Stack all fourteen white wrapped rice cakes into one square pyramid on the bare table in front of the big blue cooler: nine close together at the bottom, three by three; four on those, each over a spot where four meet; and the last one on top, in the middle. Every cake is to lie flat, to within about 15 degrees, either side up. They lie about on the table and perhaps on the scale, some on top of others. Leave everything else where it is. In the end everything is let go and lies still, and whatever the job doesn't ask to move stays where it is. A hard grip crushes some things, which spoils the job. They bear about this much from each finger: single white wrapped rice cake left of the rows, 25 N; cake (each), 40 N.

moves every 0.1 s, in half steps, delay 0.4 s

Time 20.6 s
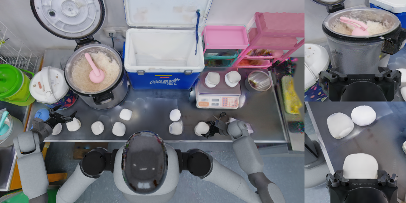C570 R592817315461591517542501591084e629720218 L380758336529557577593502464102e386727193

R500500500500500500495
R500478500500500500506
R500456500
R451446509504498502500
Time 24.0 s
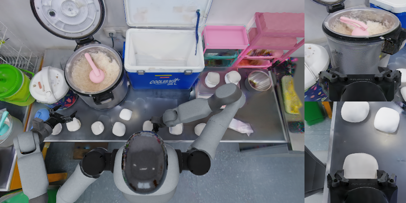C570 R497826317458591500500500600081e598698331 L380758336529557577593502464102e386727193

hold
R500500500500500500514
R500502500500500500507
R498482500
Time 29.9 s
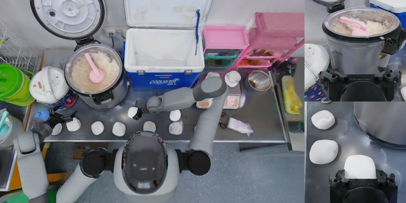C570 R475811341451587507515501599077e584693337 L380758336529557577593502464102e386727193

R540516504500496500500
R514508501
R506502501
hold
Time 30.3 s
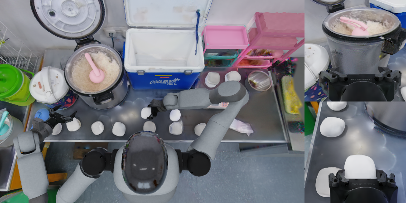C570 R493813340450587500501501600077e597686329 L380758336529557577593502464102e386727193

hold
R498520500
R496544500
R498556498
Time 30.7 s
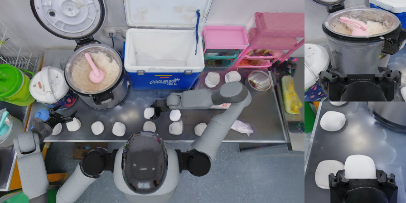C570 R497814341450587499500500600077e598687328 L380758336529557577593502464102e386727193

R498552498
R500536500
R500524500
R498510502
hold
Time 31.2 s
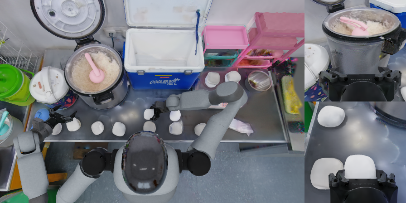C570 R496824341450586500500500600077e597692331 L380758336529557577593502464102e386727193

hold
hold
R498500500500500500514
R500500500500500500507
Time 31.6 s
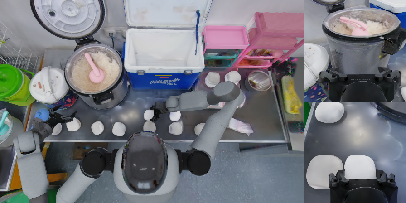C570 R497827341450587499500501600077e595695332 L380758336529557577593502464102e386727193

R500478500
R500458500
R466436480501498506500
R434426455501498510500
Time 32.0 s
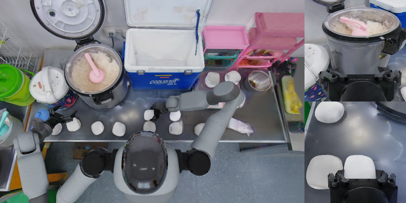C570 R496827341450587499500500600085e596694332 L380758336529557577593502464102e386727193

R407440430501498512500
R391460421501498512500
R385478408497500508500e448556539
R383484410497502506500e429564543
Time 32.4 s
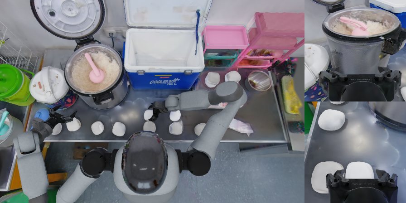C570 R490816337447585500500500600084e595692332 L380758336529557577593502464102e386727193

R392488417498506504500
R405494426496508500500
R433502447496504500500
R457508469498502500500e442512514
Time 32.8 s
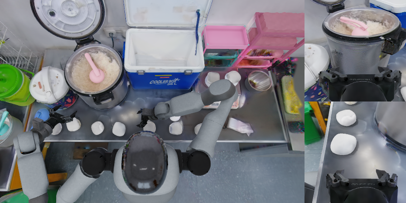C570 R467810323442581503503499600084e585698337 L380758336529557577593502464102e386727193

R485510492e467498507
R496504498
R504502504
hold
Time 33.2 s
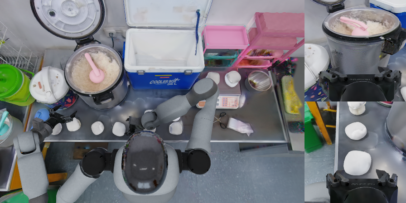C570 R454809313442581504508501600084e572706343 L380758336529557577593502464102e386727193

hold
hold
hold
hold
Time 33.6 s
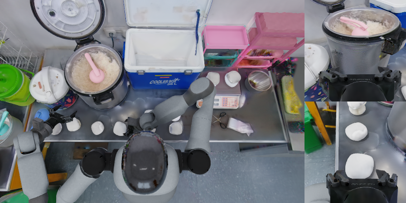C570 R452810313442582504508501600084e569706343 L380758336529557577593502464102e386727193

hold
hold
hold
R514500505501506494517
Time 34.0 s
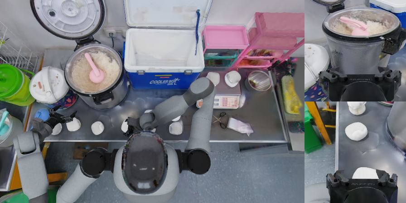C570 R452810313442582504508501600084e569705343 L380758336529557577593502464102e386727193

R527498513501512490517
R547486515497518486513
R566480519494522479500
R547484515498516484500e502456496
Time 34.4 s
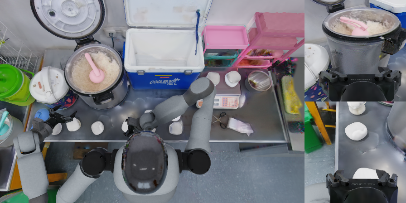C570 R453810313444582505509501600086e569705343 L380758336529557577593502464102e386727193

R519494510499508490500e484466500
R508502501501502494500
hold
hold
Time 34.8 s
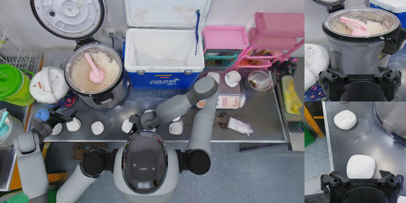C570 R465808318456589510525501597100e572700342 L380758336529557577593502464102e386727193

R498500496
R498500496
hold
hold
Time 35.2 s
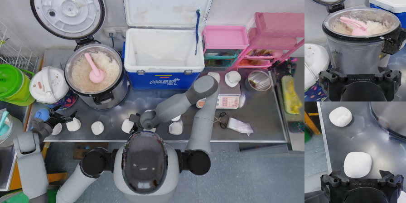C570 R466809318459591511526500597100e570698343 L380758336529557577593502464102e386727193

hold
R494520501
R488540503
R481560504
R477568506
R477564508
R477556508
R481540506
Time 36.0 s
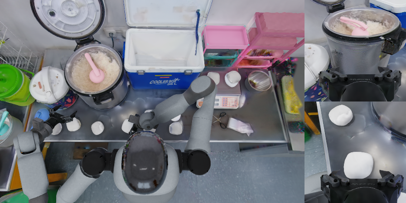C570 R463815318459590511525500597100e566702343 L380758336529557577593502464102e386727193

R487528505
R494512503
R498504502
hold
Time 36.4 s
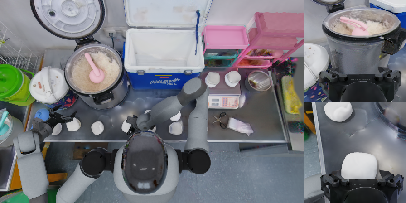C570 R459825319459591511525500597100e561709345 L380758336529557577593502464102e386727193

hold
R500500502500500500495
R500500502500500500495
R500500502500500500492
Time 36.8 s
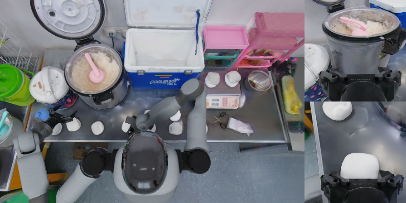C570 R458828319459591511525500597100e559711345 L380758336529557577593502464102e386727193

R500500500500500500492
R500500502500500500492
R500500502500500500492
R500500502500500500492
R500500502500500500495
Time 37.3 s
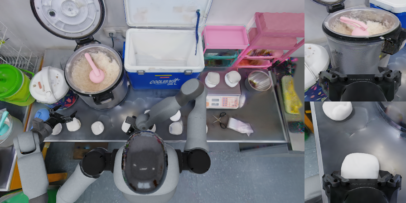C570 R458828319459591510525501597093e559711345 L380758336529557577593502464102e386727193

R502500502500500500495
R502480502500500500506
R502460500
R533434513500494502500
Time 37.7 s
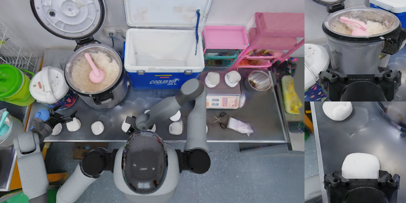C570 R458828319459591510525500597091e560711345 L380758336529557577593502464102e386727193

R570422525500490502500
R608438547502488500500
R624458545502482500500
R636478546502482498500e607408438
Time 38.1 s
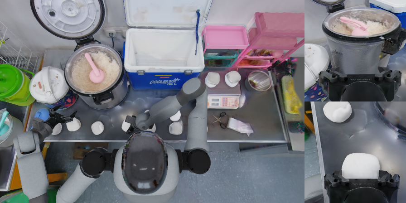C570 R460821319459591508523502597091e566705343 L380758336529557577593502464102e386727193

R636484546500482500500e591414433
R638492548500482498500
R639498552500484498500
R622504547500486500500
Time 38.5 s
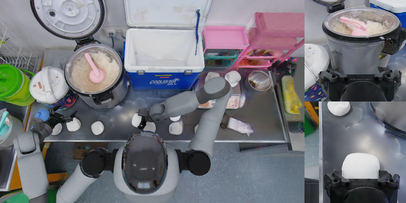C570 R484812328457590504510501599091e587689335 L380758336529557577593502464102e386727193

R610512545502488498500
R571516529502494498500
R540518518500498500500e521514488
R514510505e515514493
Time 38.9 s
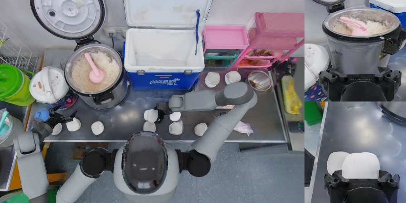C570 R510811336457590497495501600091e602679323 L380758336529557577593502464102e386727193

R504502504
R496496500
hold
hold
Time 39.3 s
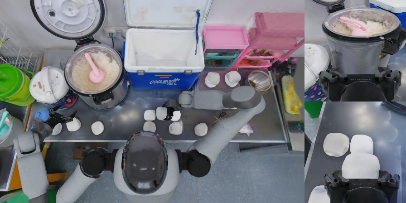C570 R521815340458591495491501600091e607678319 L380758336529557577593502464102e386727193

R498520498
R498544498
R498556496
R500554498
R500538498
R500524498
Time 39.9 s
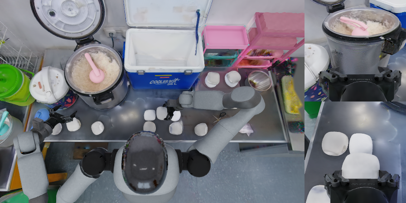C570 R521818340457590496491500600091e607682320 L380758336529557577593502464102e386727193

R500512500
R500504500
hold
hold
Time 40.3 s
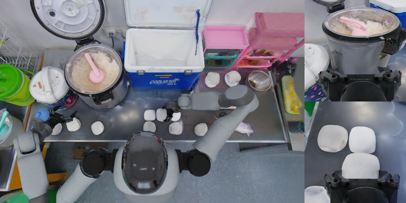C570 R521826340457590495491501600091e605687323 L380758336529557577593502464102e386727193

R500502500500500500514
R500502500500500500511
R500480500500500500509
R500458500
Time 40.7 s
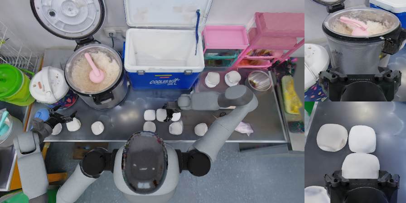C570 R521827340457590495491501600091e605687324 L380758336529557577593502464102e386727193

R537430512500504500500
R574416522500508500500
R604420541502512500500
R614430548502512502500e573480395
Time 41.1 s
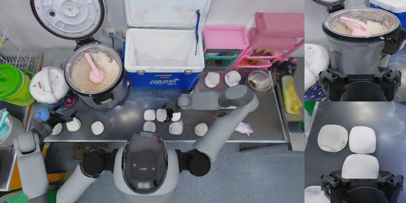C570 R521823340458590495491501600100e607684320 L380758336529557577593502464102e386727193

R623438559502514500500e566496402
R620438564502514500500
R620440568502512498500
R621442571502514498500
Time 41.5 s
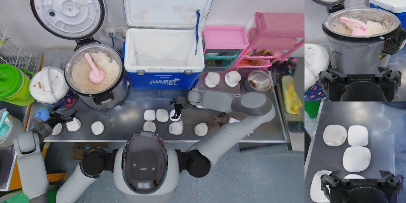C570 R539808345457590496496502600100e617676306 L380758336529557577593502464102e386727193

R621442575502514498500e520508462
R621444577502514496500e514510477
R618442580502514496500
R618442580502514496500
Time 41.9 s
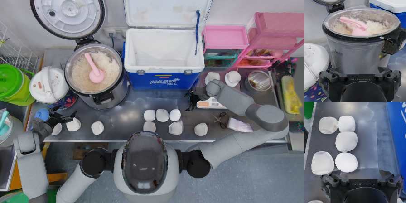C570 R563795357457590499504502600100e625675292 L380758336529557577593502464102e386727193

R616444586503514494500
R614448586501514494500
R612448590501512494500
R611452592501514492500
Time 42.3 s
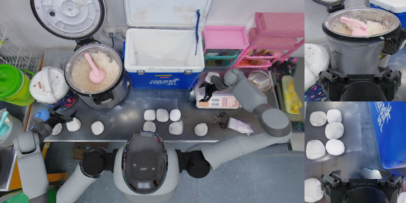C570 R583785369459591502511502599100e626675290 L380758336529557577593502464102e386727193

R594462584501514492500
R579470576503510492500
R551488553503508494500
R529500535500506496500
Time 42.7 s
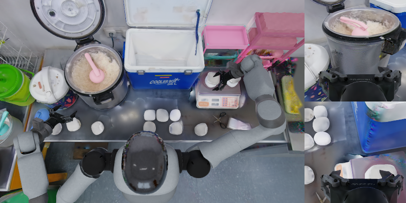C570 R605775386462592505519502598100e622675299 L380758336529557577593502464102e386727193

R511506513
R503502506
hold
hold
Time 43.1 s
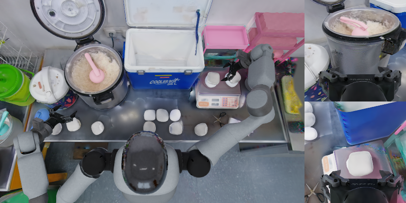C570 R618770399466594508525500597100e616679310 L380758336529557577593502464102e386727193

hold
R490522501
R482544502
R474564499
R472570501
R474566501
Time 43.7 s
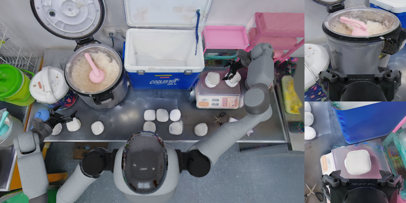C570 R619771401467594509526500597100e614681312 L380758336529557577593502464102e386727193

R476558502
R484540500
R488528499
R494512501
